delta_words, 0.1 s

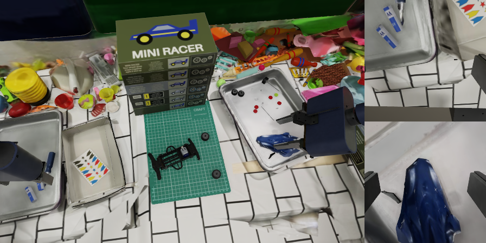R 287 551 250, -50 85 15, 29 0 96, 73. L -337 508 109, 0 100 -1, 100 0 1, 90. Camera 623, 2 89 46, 100 -2 0

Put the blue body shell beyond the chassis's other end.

R right 2 down 1 near 1 tipaway 0 open 1 L left 2 up 1
